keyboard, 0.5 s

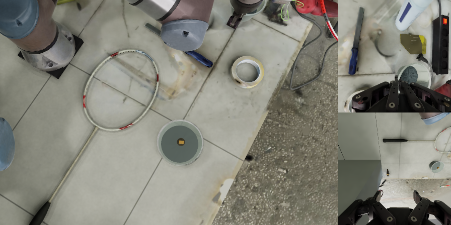R -259 358 -230, 41 89 -22, 50 -2 86, 88. L 194 686 425, 13 97 23, 48 -26 84, 3. Camera 776, 0 98 21, 100 0 0

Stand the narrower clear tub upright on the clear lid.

L> r1 s8 x3
